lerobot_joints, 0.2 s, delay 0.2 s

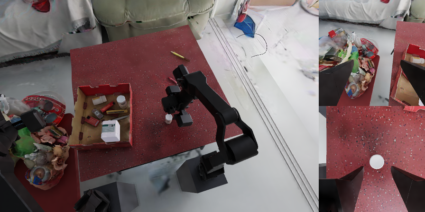R joints 4 91 66 -65 -20 -86, 270 -154 95, 0 33 -94, 100 0 -1, 50. L joints 32 69 76 -48 10 15, 304 384 285, 72 24 -65, 25 -97 -8, 86. Camera -8 -15 802, 42 -12 -90, -28 -96 -1
{"right_j1.pos": 3.8, "right_j2.pos": 90.6, "right_j3.pos": 66.3, "right_j4.pos": -64.7, "right_j5.pos": -19.6, "right_j6.pos": -85.6, "right_grip.pos": 58, "left_j1.pos": 32.4, "left_j2.pos": 69.4, "left_j3.pos": 76.2, "left_j4.pos": -48.4, "left_j5.pos": 10.4, "left_j6.pos": 15.2, "left_grip.pos": 100}

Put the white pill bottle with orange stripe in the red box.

{"right_j1.pos": 4.8, "right_j2.pos": 91.3, "right_j3.pos": 62.6, "right_j4.pos": -59.6, "right_j5.pos": -20.1, "right_j6.pos": -85.2, "right_grip.pos": 58, "left_j1.pos": 32.4, "left_j2.pos": 69.4, "left_j3.pos": 76.2, "left_j4.pos": -48.4, "left_j5.pos": 10.4, "left_j6.pos": 15.2, "left_grip.pos": 100}
